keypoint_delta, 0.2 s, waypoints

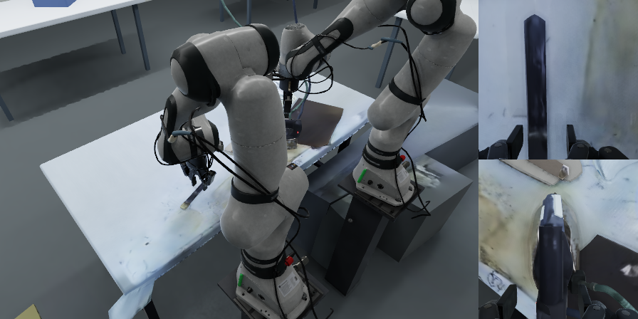R 190 782 1143, 0 100 0, 9 0 100, 64. L -152 911 850, 1 100 -3, 87 -2 -50, 47. Camera 950, 0 68 74, 100 0 0

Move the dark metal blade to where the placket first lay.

R500500500500500505500500496 L496503511502501504494499507
